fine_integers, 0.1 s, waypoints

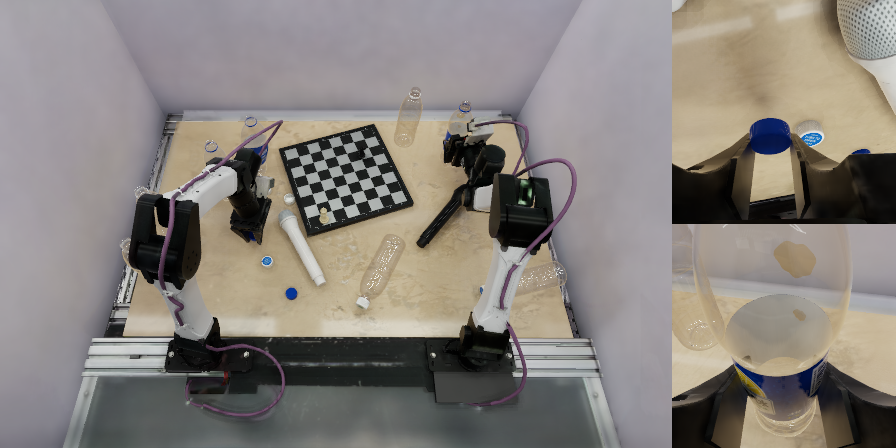R 577 -331 98, 98 17 -8, 17 -98 2, 50. L 295 225 47, 0 -9 -100, -19 -98 9, 29. Camera -161 1 968, 47 1 -88, 0 -100 -1
57726,-33054,9761,-22217,-2122,-20581,4988,29450,22525,4725,30393,-2927,202,2891

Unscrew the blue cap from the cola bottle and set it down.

57914,-33608,9591,-21674,-1740,-21035,8860,29084,24193,1327,31304,-3155,-315,0
